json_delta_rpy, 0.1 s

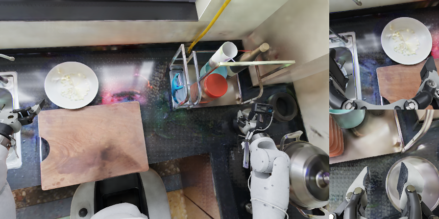R 323 -573 146, 74 -25 -62, -25 -96 10, 46. L 457 237 221, 82 -13 -56, -15 -99 1, 121. Camera 279 -41 847, 14 -24 -96, -16 -96 22

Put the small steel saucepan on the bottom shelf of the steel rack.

{"right": {"position": {"x": -3.6, "y": -0.6, "z": -5.2}, "rotation": {"roll": 0.0, "pitch": 1.0, "yaw": -0.1}, "grip": 0.37}}
